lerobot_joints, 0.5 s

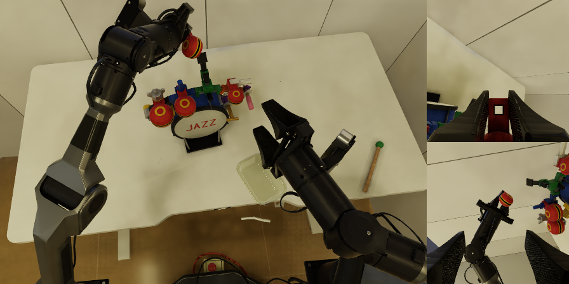R joints 61 52 -47 94 -37 3, 249 -122 398, 91 42 -4, -10 12 -99, 70. L joints -33 122 -145 5 61 -70, 505 17 358, 72 -38 -58, 26 -63 73, 22. Camera -7 -15 868, 43 -3 -90, -7 -100 -1
{"right_j1.pos": 61.1, "right_j2.pos": 52.2, "right_j3.pos": -47.3, "right_j4.pos": 94.2, "right_j5.pos": -36.6, "right_j6.pos": 2.6, "right_grip.pos": 70, "left_j1.pos": -33.3, "left_j2.pos": 121.6, "left_j3.pos": -144.5, "left_j4.pos": 5.4, "left_j5.pos": 61.4, "left_j6.pos": -69.7, "left_grip.pos": 22}

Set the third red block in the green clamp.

{"right_j1.pos": 47.6, "right_j2.pos": 61.8, "right_j3.pos": -49.1, "right_j4.pos": 90.6, "right_j5.pos": -17.0, "right_j6.pos": 20.2, "right_grip.pos": 70, "left_j1.pos": -38.6, "left_j2.pos": 109.6, "left_j3.pos": -121.6, "left_j4.pos": 5.2, "left_j5.pos": 49.6, "left_j6.pos": -88.8, "left_grip.pos": 0}
